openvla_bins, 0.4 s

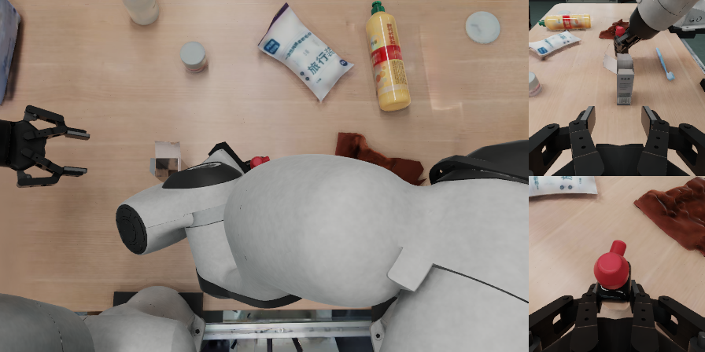R -18 -4 860, 48 -23 85, 64 75 -16, 29. L -324 -40 777, 84 11 54, 0 98 -19, 53. Camera 905, -1 -19 -98

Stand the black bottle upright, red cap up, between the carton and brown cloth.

128 129 129 129 129 128 0 128 128 128 128 128 128 159
